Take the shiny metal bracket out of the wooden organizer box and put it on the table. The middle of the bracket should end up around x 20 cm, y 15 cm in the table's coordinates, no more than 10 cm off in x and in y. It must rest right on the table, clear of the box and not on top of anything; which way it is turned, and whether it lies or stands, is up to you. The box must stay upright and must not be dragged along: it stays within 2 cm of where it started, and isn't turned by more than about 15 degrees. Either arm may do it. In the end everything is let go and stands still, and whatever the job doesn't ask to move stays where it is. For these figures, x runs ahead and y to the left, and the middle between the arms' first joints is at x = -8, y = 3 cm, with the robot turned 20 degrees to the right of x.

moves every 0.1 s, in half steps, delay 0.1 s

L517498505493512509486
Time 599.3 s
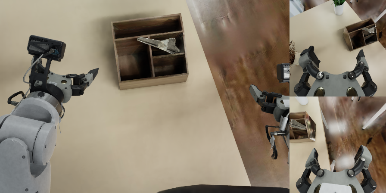C575 R578707316494559580600501507121e581701192 L455700325515558580598502479121e438697206

L535498507487522518486
L542492515486526522478
L543494513486528522485
L542492515486528522477
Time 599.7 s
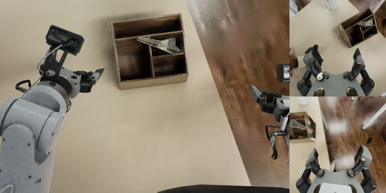C575 R578707316494559580600501507121e581701192 L463700327520569570591513462095e435695216

L542494515486528522484e467476582
L542494517486528522482e465470586
L536498518486526524489
L540498518486528524488
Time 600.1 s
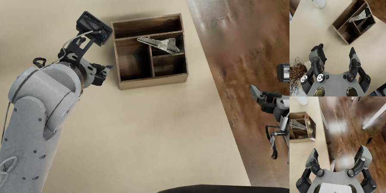C575 R578707316494559580600501507121e581701192 L471700329521578559581520445074e429690231

L535500520486528524493e413402606
L527502522486526526491e440398602
L529500523486526526494
L533500523486526526491
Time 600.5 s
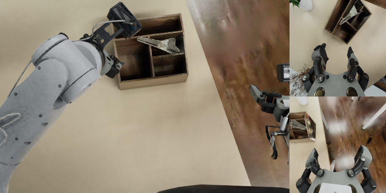C575 R578707316494559580600501507121e581701192 L480701332518588543562524425061e418672252

L533500521486526524494
L531502523488526524491
L535502524486528524494
L537504522484528524494e553422561
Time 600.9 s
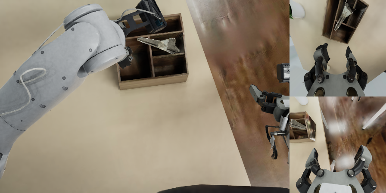C575 R578707316494559580600501507121e581701192 L488702336510595530541524412050e423657266

L535504526486526524500
L536504528488526524500
L537508524486524522500
L520502517492514513500
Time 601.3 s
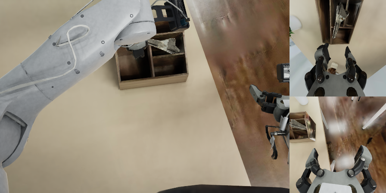C575 R578707316494559580600501507121e581701192 L494704340500598520521520404048e435646275

L514502514494510511500
L516506513492514513500e557458513
L523504512492514513500e563456512
L508500513497508510500
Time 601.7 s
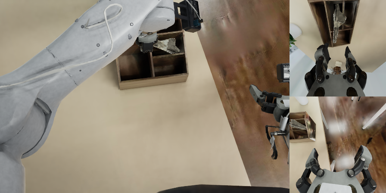C575 R578707316494559580600501507121e581701192 L499705343492599514508515401048e448639278

L509502509497504508495
L511504508497506508495
L515502506495508507500e547474499
L509502505495506505500e543472498
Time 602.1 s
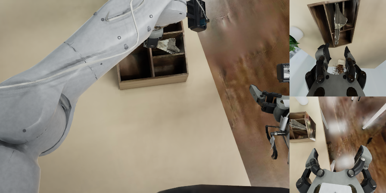C575 R578707316494559580600501507121e581701192 L502706344489599511502511401043e457636278

L502498512499506508500
L505500509499506506500
L508500503
Le512492498
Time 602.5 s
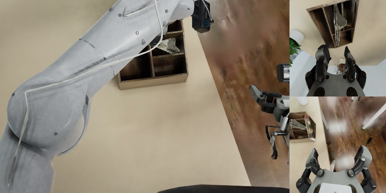C575 R578707316494559580600501507121e581701192 L502706346486598510498510401043e463633278

Le508492499
hold
hold
hold
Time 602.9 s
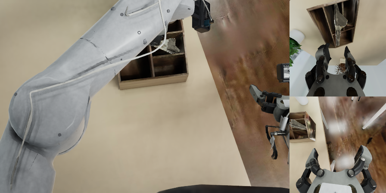C575 R578707316494559580600501507121e581701192 L502706346485598511498510401043e464633278

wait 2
L502528502
L501550506
L496552501
L496542501
L498536502e545518483
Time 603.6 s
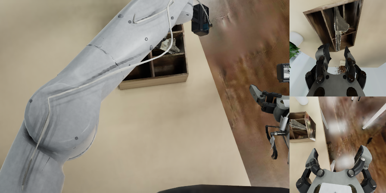C575 R578707316494559580600501507121e581701192 L502715347486598511498511401043e469637276

L498530500e550518479
L496522501e550518477
L496520501e548516477
L500514498e542512480
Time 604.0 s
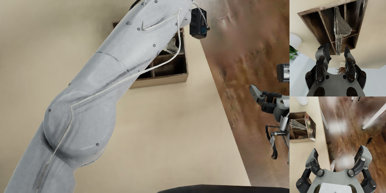C575 R578707316494559580600501507121e581701192 L502719347486598511498511401043e474639274

L498512498e531510484
L498514500e526512486
L498518498e524514486
L498516498e516510490
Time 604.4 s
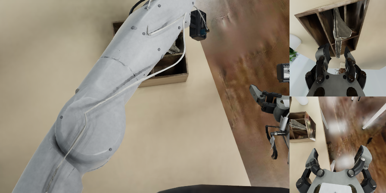C575 R578707316494559580600501507121e581701192 L502721347486598511498511401043e477641272

L500510498498500502460
L498504500498500502460
L498502500498500502471
L498502500498500502483
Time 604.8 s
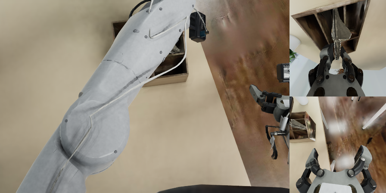C575 R578707316494559580600501507121e581701192 L502723347486598511498511401018e479642271

L498502500498500502483
L500502500498500502483
L500502500
L500500500
L500500500
L500500502
hold
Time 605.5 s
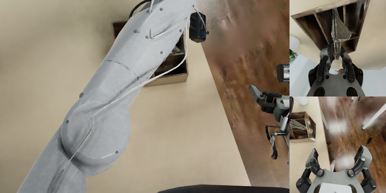C575 R578707316494559580600501507121e581701192 L502723347486598511498511401018e476641272

hold
L494464497500500500490
L487430494
L483394495501502496490e384434541
L486384498503504492490
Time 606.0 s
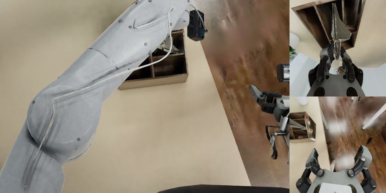C575 R578707316494559580600501507121e581701192 L499712345485598510499510401018e463635277

L482400487505504491490
L475414480506504489490
L467448463508506485490e386442495
L463472450511506481490e375448483
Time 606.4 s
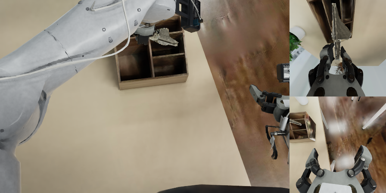C575 R578707316494559580600501507121e581701192 L495697341494599515497515401018e443625279

L468490461505506491490
L473504464505504491490
L475514454506504485490
L462522442507506483490
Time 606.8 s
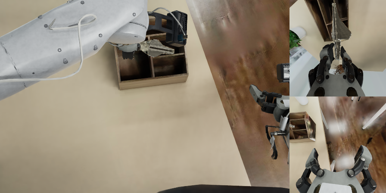C575 R578707316494559580600501507121e581701192 L488698332503598520495520402018e425621275

L477512462504504488490
L480512460504504488490
L475516454509504483490
L464526442507504483490
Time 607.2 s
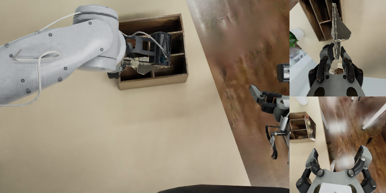C575 R578707316494559580600501507121e581701192 L484701325512596524494524403018e412623269

L478516460503504490490
L478516460504504488490
L475518454509504483490
L462528442506504485490
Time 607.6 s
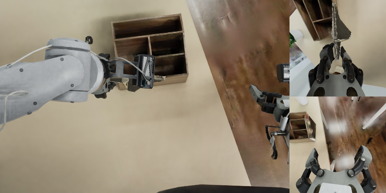C575 R578707316494559580600501507121e581701192 L477706314523593528494530405018e398626258

L478516460503504490490
L477518462504502488490
L474522456506504485490
L463534440504504484490
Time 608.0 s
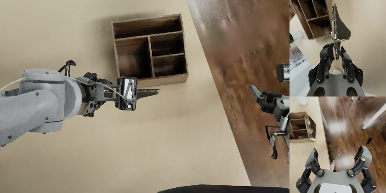C575 R578707316494559580600501507121e581701192 L473710307531590531494534406018e390628248

L477520462503502490490
L477522462503500490490
L476526458506502487490
L464538442504502486490
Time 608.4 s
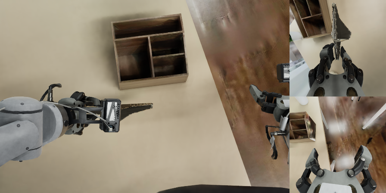C575 R578707316494559580600501507121e581701192 L467716297540585534495539408018e383629235

L479522462503502490490
L479524462502502490490
L476528458506504487490
L464540444504502488490
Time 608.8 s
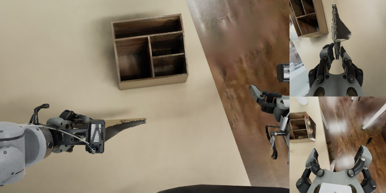C575 R578707316494559580600501507121e581701192 L462722288548580536495543410018e379628225

L477526464501500492490
L475526466502502490490
L472528461508504487490
L460542447504502488490
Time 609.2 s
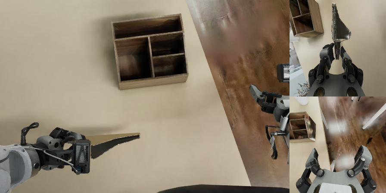C575 R578707316494559580600501507121e581701192 L457728280556574538497547412018e378627218

L475528464501500492490
L477532468501500494490
L477538464505502491490
L472548457503502494490
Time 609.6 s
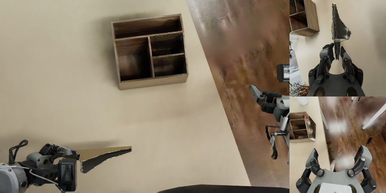C575 R578707316494559580600501507121e581701192 L451735272561569539499550413018e378627215

L484532469
L489524480501502496490
L492524485
L488528484
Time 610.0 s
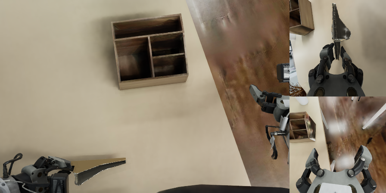C575 R578707316494559580600501507121e581701192 L448742267562568539499551414018e378629217

L494520487500500498490
L495514491
L499510494500502498490
L501508496
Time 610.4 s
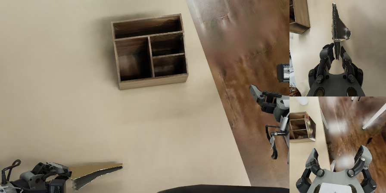C575 R578707316494559580600501507121e581701192 L447745264563567539499550414018e378631219

L498510498
L499512496
L498512498
L500506500
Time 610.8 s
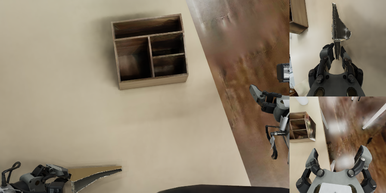C575 R578707316494559580600501507121e581701192 L446748263563567538499551414018e379632220

hold
L503498505
L503498505
L502498502
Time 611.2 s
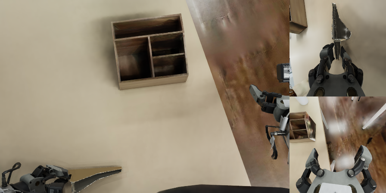C575 R578707316494559580600501507121e581701192 L446748263563567538499551414018e379633221

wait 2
L500504500
L500512500
L500514500
L500514498
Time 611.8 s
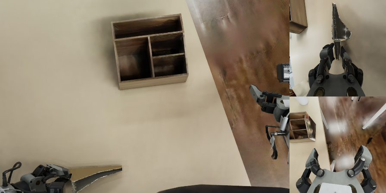C575 R578707316494559580600501507121e581701192 L446750264564567539499551414018e379634222

L500514498
L501512496
L500510498
L500510498
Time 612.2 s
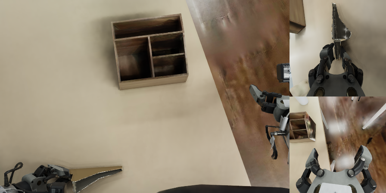C575 R578707316494559580600501507121e581701192 L446752264564566539499551414018e380635224

L498512498
L498514498
L499514496
L500500500500500500490
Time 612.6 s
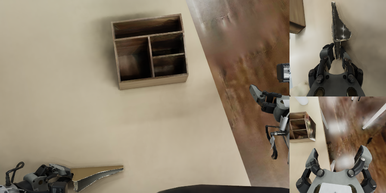C575 R578707316494559580600501507121e581701192 L447753264565565540500552415017e380636226

L500500500
hold
hold
hold
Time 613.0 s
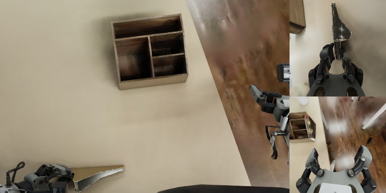C575 R578707316494559580600501507121e581701192 L447753264565565539500552414017e380637226

L500500500500500500526
L498498500500500500526
L498496498500500500520
L500500500500500500506
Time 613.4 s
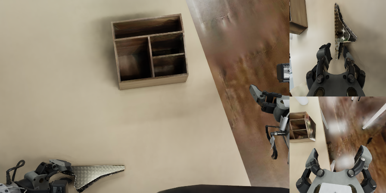C575 R578707316494559580600501507121e581701192 L448751266565564540500553415040e380636226

L500500500
hold
hold
hold
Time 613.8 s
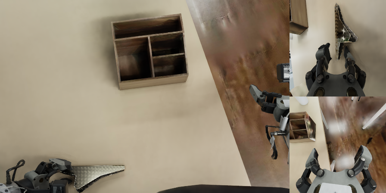C575 R578707316494559580600501507121e581701192 L448751266565564541500553415041e380635224

L494488497
L488474498
L469452503502500500509
L455438503502500498509
L443438505502498498515
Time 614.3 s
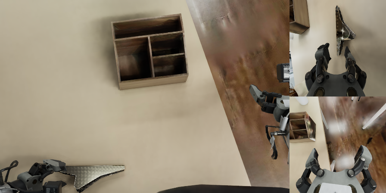C575 R578707316494559580600501507121e581701192 L444745264565565539499552414047e378631219

L439444505502498500511
L463468506504498501506
L489488508
L502496502
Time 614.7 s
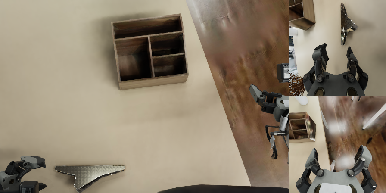C575 R578707316494559580600501507121e581701192 L434737265565565540500552415059e377624208

hold
hold
hold
hold
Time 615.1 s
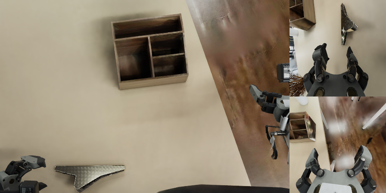C575 R578707316494559580600501507121e581701192 L435737265565565540500553415059e377624208

hold
hold
hold
hold
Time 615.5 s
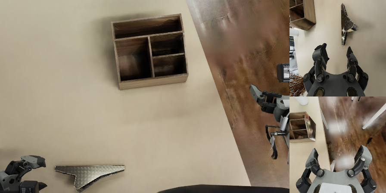C575 R578707316494559580600501507121e581701192 L435737265565565540500553415059e377624208

hold
hold
hold
hold
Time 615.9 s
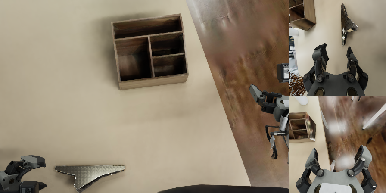C575 R578707316494559580600501507121e581701192 L435737265565565540500553415059e377624208

done
